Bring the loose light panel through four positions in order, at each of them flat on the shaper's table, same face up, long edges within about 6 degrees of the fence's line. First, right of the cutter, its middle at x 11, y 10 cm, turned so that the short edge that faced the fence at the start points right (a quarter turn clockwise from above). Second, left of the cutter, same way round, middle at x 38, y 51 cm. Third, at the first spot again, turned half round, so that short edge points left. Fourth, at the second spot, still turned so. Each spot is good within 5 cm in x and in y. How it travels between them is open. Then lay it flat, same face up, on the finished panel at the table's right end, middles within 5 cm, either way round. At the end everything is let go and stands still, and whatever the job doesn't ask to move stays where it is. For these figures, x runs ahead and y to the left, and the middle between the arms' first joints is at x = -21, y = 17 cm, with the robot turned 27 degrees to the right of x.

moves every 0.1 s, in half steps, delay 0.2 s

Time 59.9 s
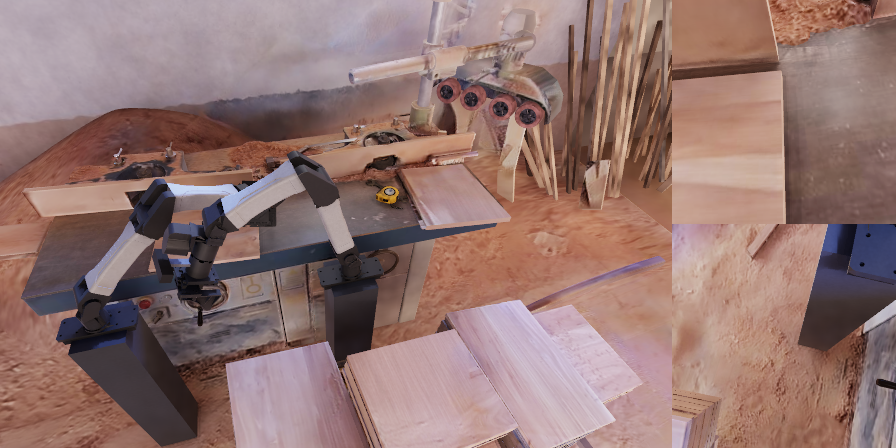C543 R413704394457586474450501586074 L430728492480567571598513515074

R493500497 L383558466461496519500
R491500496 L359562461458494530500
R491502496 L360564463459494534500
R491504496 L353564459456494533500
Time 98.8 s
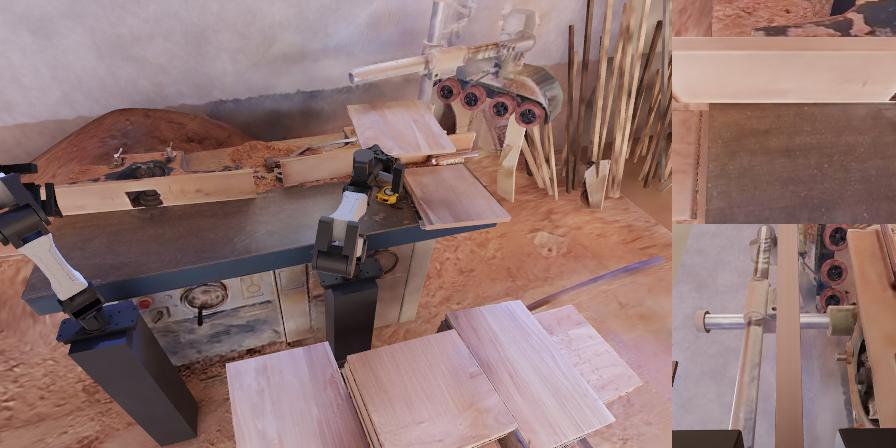C543 R536662512552497585502600502011 L276699468490573568599501514073

R556396493544500479490
R556398485544500475490
R559396482543498471490
R567400480539492466490
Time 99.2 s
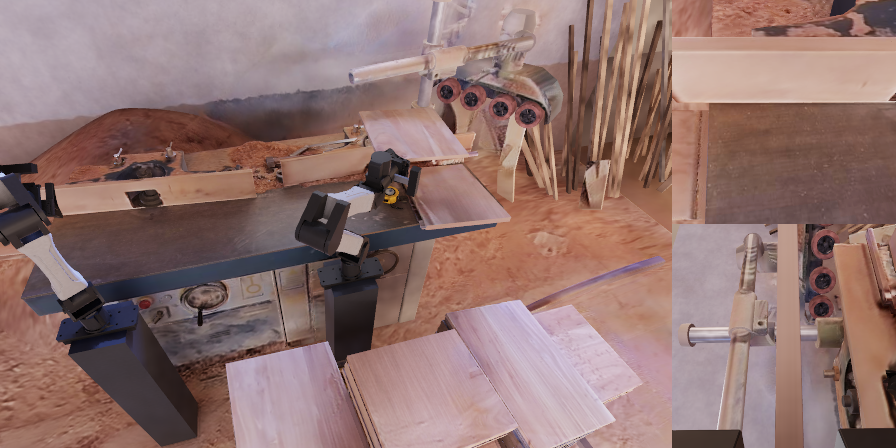C543 R548667513551500586500600500011 L276699468490573568599501514073

R559400480537498467490
R558410474533498467490
R557414472529496466490
R561422469527492465490
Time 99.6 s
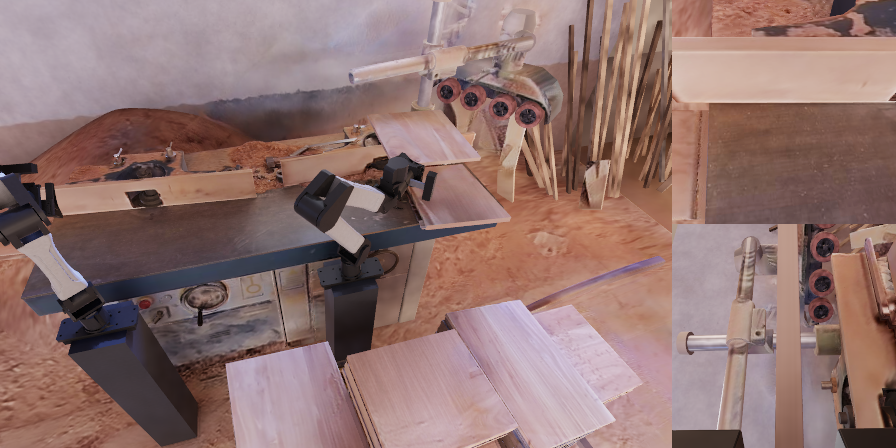C543 R559669511549500587499600501011 L276699468490573568599501514073

R554420475525496465490
R553434471521496468490
R552448467516496472490
R557464462512492474490
